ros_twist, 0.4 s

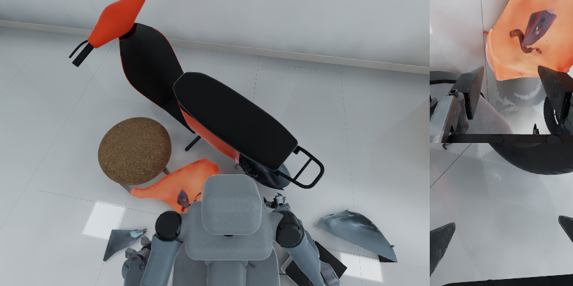R 281 -322 84, 76 22 -61, 27 -96 -2, 101. L 27 342 244, 58 -27 -77, 77 -13 63, 55. Camera -104 29 1587, 47 2 -88, 0 -100 -2

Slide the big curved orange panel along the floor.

right_twist: {linear: {x: 0.000, y: 0.000, z: 0.000}, angular: {x: 0.00, y: 0.00, z: 0.00}}
right_gripper: {position: 0.101}
left_twist: {linear: {x: -0.036, y: -0.028, z: -0.043}, angular: {x: -0.23, y: 0.13, z: 0.23}}
left_gripper: {position: 0.050}
